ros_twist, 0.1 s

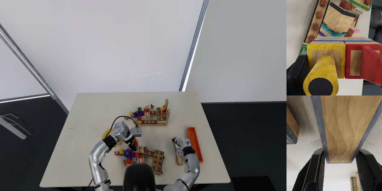R 383 -272 14, 49 -1 -87, 2 100 0, 31. L 283 28 195, -22 -41 -88, -96 -6 27, 63. Camera -64 -9 1015, 67 -3 -74, -4 -100 0

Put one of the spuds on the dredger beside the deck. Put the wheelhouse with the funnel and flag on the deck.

right_twist: {linear: {x: 0.000, y: 0.000, z: 0.000}, angular: {x: 0.00, y: 0.00, z: 0.00}}
right_gripper: {position: 0.018}
left_twist: {linear: {x: -0.085, y: -0.244, z: -0.025}, angular: {x: 0.09, y: -0.37, z: -0.62}}
left_gripper: {position: 0.051}
